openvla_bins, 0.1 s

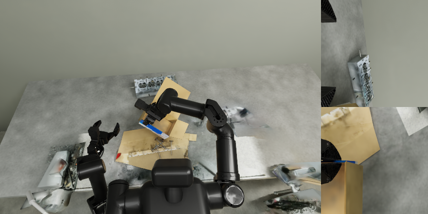R -102 102 1198, -38 35 86, 42 -76 49, 3. L -318 91 1141, 17 -65 74, 99 13 -11, 105. Camera 1244, -3 -55 -83

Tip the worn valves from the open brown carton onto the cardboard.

129 127 129 129 128 128 0 128 128 128 128 128 128 255
